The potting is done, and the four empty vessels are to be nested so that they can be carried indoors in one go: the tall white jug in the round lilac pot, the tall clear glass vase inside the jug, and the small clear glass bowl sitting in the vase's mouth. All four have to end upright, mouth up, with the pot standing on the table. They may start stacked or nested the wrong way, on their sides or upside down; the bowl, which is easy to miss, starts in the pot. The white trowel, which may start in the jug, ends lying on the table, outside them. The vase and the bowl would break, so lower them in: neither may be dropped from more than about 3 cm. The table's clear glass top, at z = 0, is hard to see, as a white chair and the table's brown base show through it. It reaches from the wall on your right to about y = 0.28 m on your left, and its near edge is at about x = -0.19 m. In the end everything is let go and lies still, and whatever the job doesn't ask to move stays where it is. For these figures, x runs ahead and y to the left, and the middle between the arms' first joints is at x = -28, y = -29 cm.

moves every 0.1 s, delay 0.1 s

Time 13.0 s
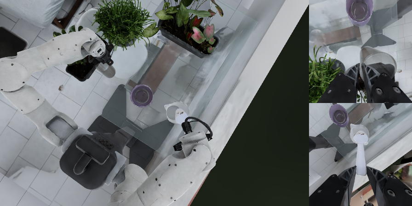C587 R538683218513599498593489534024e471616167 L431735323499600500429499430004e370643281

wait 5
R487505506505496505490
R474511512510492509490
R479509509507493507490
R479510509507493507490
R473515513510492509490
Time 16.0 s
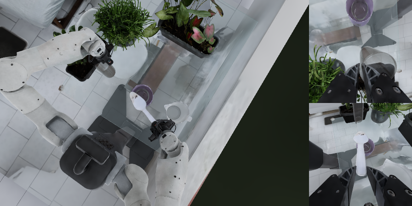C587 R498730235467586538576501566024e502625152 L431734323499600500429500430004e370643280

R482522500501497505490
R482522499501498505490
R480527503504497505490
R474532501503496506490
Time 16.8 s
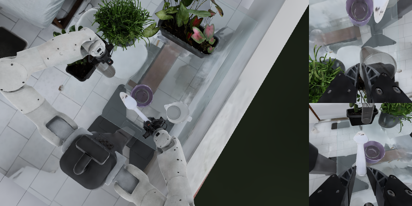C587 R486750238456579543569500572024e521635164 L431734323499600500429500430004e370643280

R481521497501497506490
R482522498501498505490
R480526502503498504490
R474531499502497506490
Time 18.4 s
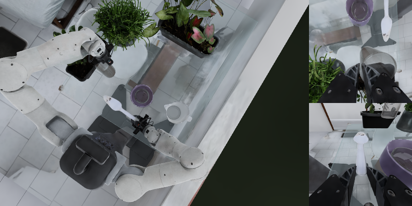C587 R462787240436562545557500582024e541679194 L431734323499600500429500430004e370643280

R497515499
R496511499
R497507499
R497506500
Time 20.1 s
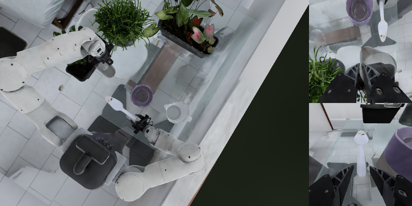C587 R461796240436562545557500582044e540688196 L431734323499600500429500430004e370643280

hold
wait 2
R505482498
R509465495499500499500
R513458509497501493489
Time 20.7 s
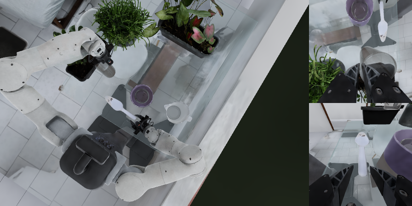C587 R462793239435562544557501582044e541685194 L431734323499600500429500430004e370643280

R515458524495501488489e495451488
R514460533494499486484e490454498
R514465535493499486489
R512473534493499485488
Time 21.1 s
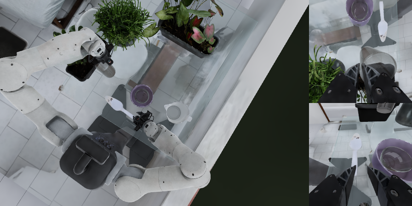C587 R467778247447576538559501581027e539668191 L431734323499600500429500430004e370643280

R513479533494499485493
R509487522496498490500
R510491523495499490500
R513494527492500487500
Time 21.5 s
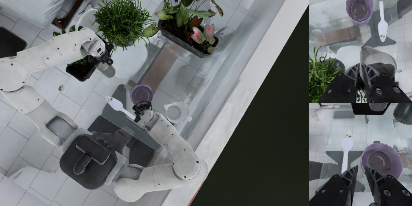C587 R473771258463588528559499581018e531656200 L431734323499600500429500430004e370643280

R508494524496499490500e485493520
R508499523495499490500e485498522
R512502527491500488500
R507501523495499491500
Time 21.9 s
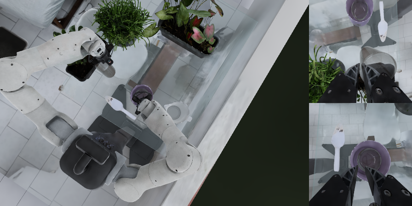C587 R478769270478596520559497581018e524654209 L431734323499600500429500430004e370643280

R506506520495499491500
R509509519493500490500
R506508522494499490500
R501506511496499495500
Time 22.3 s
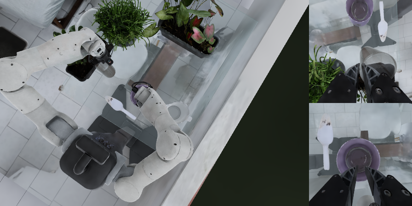C587 R482771278491599512559496581018e516655218 L431734323499600500429500430004e370643280

R501505509497499496500e492507511
R504505509497500495500
R503506510497500495500
R502506507497499496500
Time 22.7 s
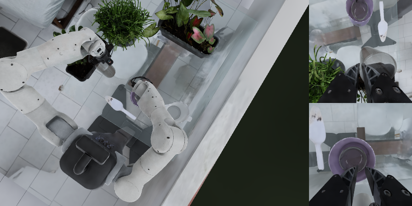C587 R483773282496600509558495581018e512657223 L431734323499600500429500430004e370643280

R502505506498499497500
R502504504498500497500
R502503504498500497500
R502504505498500497500
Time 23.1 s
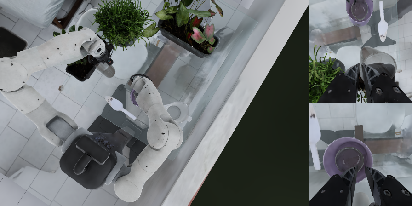C587 R484774284500600506558495581018e508658227 L431734323499600500429500430004e370643280

R503504505498500497500
R502503502e488498506
Re491497503
hold
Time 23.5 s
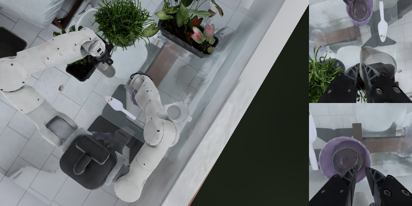C587 R485775286502600504558495581018e505659229 L431734323499600500429500430004e370643280

hold
hold
R500511500
R501520499
R501524497
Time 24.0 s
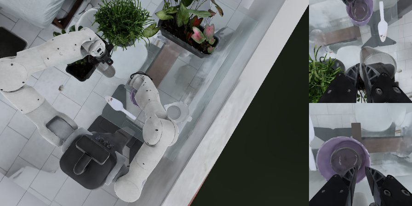C587 R485777286503600505558494581018e504660230 L431734323499600500429500430004e370643280

R500518497
R500515498
R500513499
R500511499
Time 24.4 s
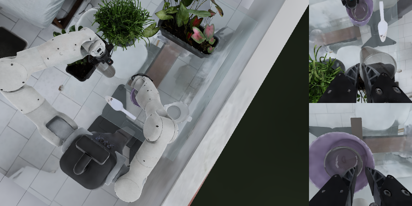C587 R485784286503600504558495581018e505665232 L431734323499600500429500430004e370643280

R500509500
R500508500
R500508499
R500508499
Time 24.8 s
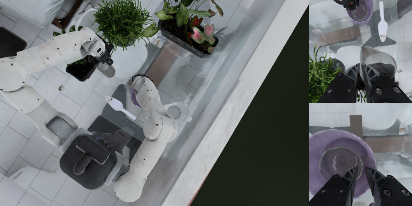C587 R485787286503600504558495581018e504667232 L431734323499600500429500430004e370643280

R501508500
R500505500
R500502499
hold
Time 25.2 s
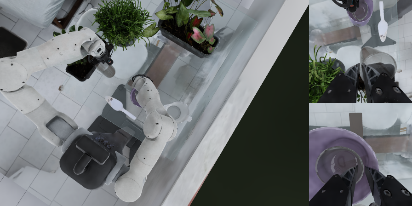C587 R485789286503600504558495581018e504668233 L431734323499600500429500430004e370643280

hold
R500501499500500500483
R500501499500500500483
R500501499500500500489
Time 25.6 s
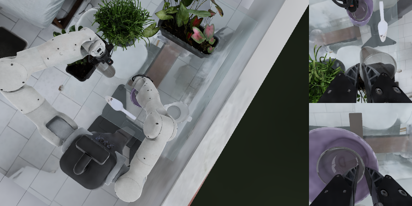C587 R485789286503600504558495581013e504668233 L431734323499600500429500430004e370643280

R500501499500499500489
R500501499500500500489
R500480499
R500460499
R502447502501500500491
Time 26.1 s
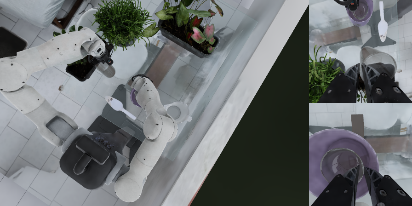C587 R485785285502600504558496582008e504665232 L431734323499600500429500430004e370643280

R504445503501500499495
R505453487499500500495
R507462472498500502495
R508477464497501502495
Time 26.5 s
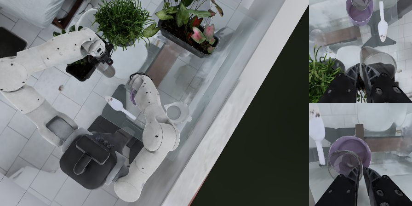C587 R486765279501600501557499582006e506651223 L431734323499600500429500430004e370643280

R508486466498501502495
R507492465497501503495
R506497465497501503495
R505500465497500503495
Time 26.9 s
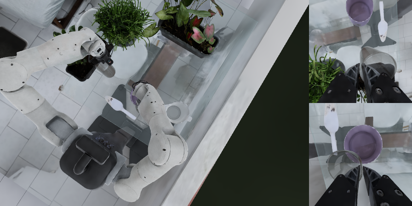C587 R488762264498600496558504582006e511645214 L431734323499600500429500430004e370643280

R503502464497500503495
R504505466498501502495
R503509466498501502495
R502510465497500503495
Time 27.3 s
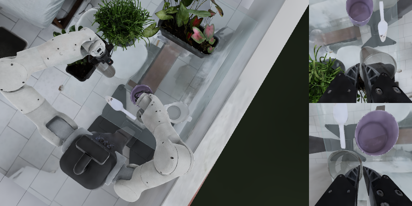C587 R490764252496600493557508582006e516643208 L431734323499600500429500430004e370643280

R503513467496500503495
R504516469497501503495
R503518468497501503495
R502521468497500503495
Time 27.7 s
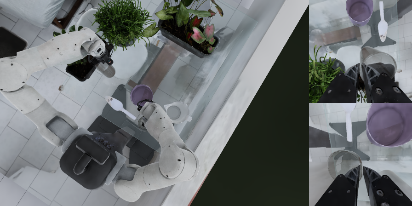C587 R492771237492599488557514581006e521646204 L431734323499600500429500430004e370643280

R502523471497500502495
R502522473497501502495e516518497
R500527482498500502495e516525503
R499534490
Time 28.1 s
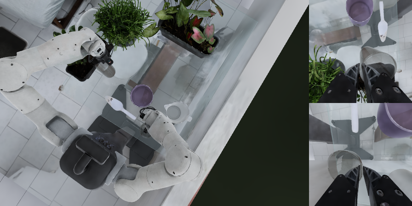C587 R493779228490599486556517581006e525650203 L431734323499600500429500430004e370643280

R498525494
R498515496
R499512500
R499508500
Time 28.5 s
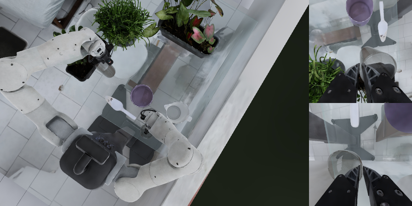C587 R493789226489598485557518580006e528658207 L431734323499600500429500430004e370643280

R499503499
R500501500499500500519
R500501500499500500519
R500500500500500500513
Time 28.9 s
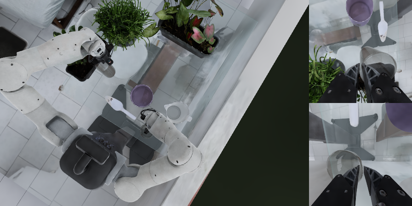C587 R493789226489598485556519580017e528659207 L431734323499600500429500430004e370643280

hold
hold
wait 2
R501488501
R501476502
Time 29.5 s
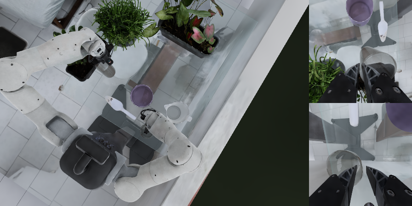C587 R493788226489598484556520580024e528657206 L431734323499600500429500430004e370643280

R501470503
R501469502e501481477
R501481501e502490484
R500494503
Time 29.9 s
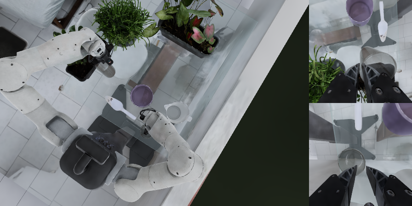C587 R493778226489598484556519580024e527651201 L431734323499600500429500430004e370643280

hold
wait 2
R499476500
R498453500
R505442508
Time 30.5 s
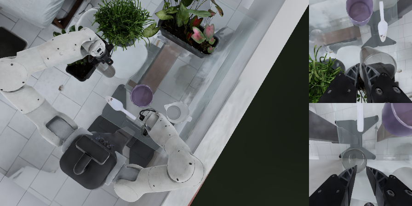C587 R492772225488598483556521580024e526647197 L431734323499600500429500430004e370643280

R511442513503500499500
R522447520504500498500
R530451525504501497500
R535456528504501497500e493490480
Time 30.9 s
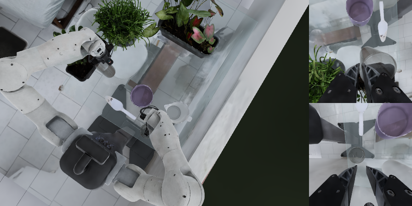C587 R498748230489598484556520580024e521636183 L431734323499600500429500430004e370643280

R537459529504501497500e496494486
R533469526504501498500
R530477522503501498500
R528481519502500499500
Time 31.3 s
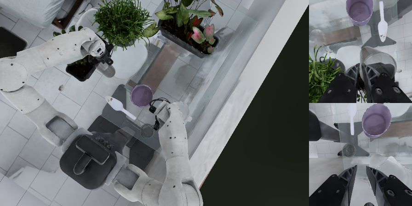C587 R511735239491599488557515581024e519633179 L431734323499600500429500430004e370643280

R518488513
R520494513501501498500
R526496517501500498500
R532495521e508509512
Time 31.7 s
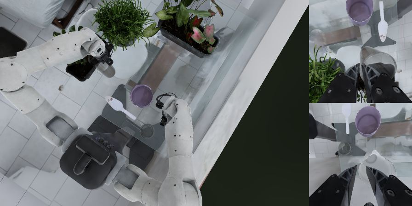C587 R519731245493599490557512581024e519633181 L431734323499600500429500430004e370643280

R520497512e507508507
R519503513502501500500
R526505517
R530506519502501499500
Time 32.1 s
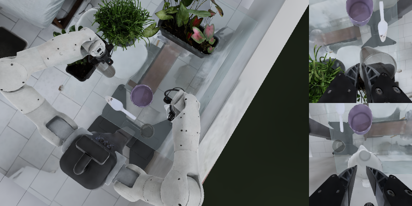C587 R528730252494599492557510582024e521636185 L431734323499600500429500430004e370643280

R520506512
R516507509
R516507509500500499500
R515507508
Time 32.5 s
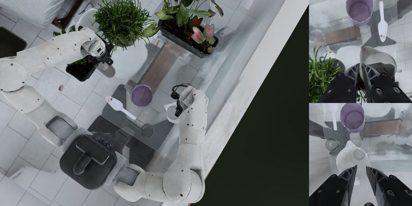C587 R537732257494600494558508581024e523639190 L431734323499600500429500430004e370643280

R512506507500500499500
R510505505
R508504504
R507504503
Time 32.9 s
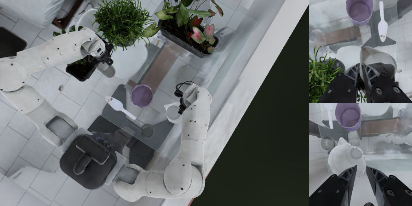C587 R541733260495600495558507581024e524642193 L431734323499600500429500430004e370643280

R507503503500500499500
R507503503
R507503503
R506503502
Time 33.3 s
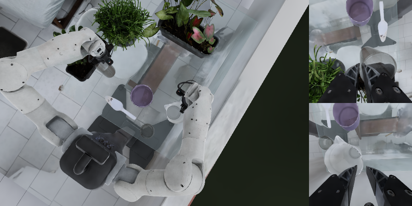C587 R543734262496600495558507581024e524643194 L431734323499600500429500430004e370643280

R503502501
hold
hold
hold
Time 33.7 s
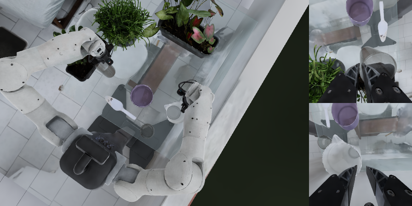C587 R544735262496600495558507581024e524644195 L431734323499600500429500430004e370643280

R502511499
R503520498
R502522496
R501517496
R500514498
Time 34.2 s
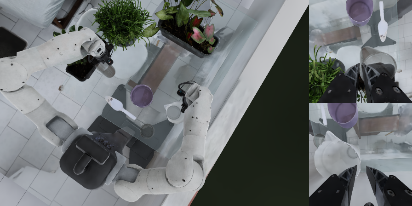C587 R545742262496600495558506581024e526646196 L431734323499600500429500430004e370643280

R499512498
R499511498
R500509498
R500508498
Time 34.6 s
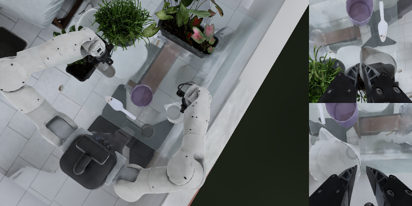C587 R545745262496600495558506581024e526647197 L431734323499600500429500430004e370643280

R500508498
R500508498
R500507498
R500504498
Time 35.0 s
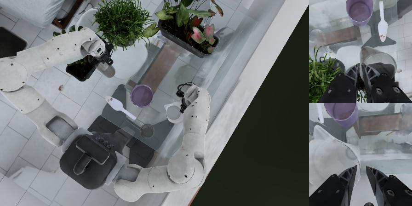C587 R545748261496600495558506581024e527648197 L431734323499600500429500430004e370643280

R500502499
hold
Re503502496
Re503502496
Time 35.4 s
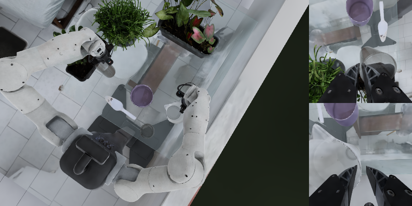C587 R545748261497600494558506581024e527649197 L431734323499600500429500430004e370643280

hold
hold
hold
R500500499500500500477
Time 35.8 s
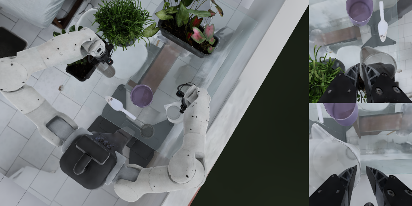C587 R545749261496600495558507581024e528649197 L431734323499600500429500430004e370643280

R500500499500500500477
R500500500500499500490
hold
hold
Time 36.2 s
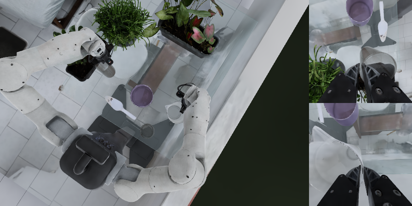C587 R545749261496600494558507581003e528649197 L431734323499600500429500430004e370643280

hold
R498484501
R497468502
R484460510501502499498
R472460518502503499498
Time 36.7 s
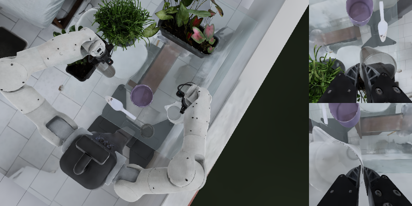C587 R543742261495600494558508581003e526646196 L431734323499600500429500430004e370643280

R462464521501502499498
R461467520500503499498
R463475518500502499498e487491509
R468480517501502499498e489494509
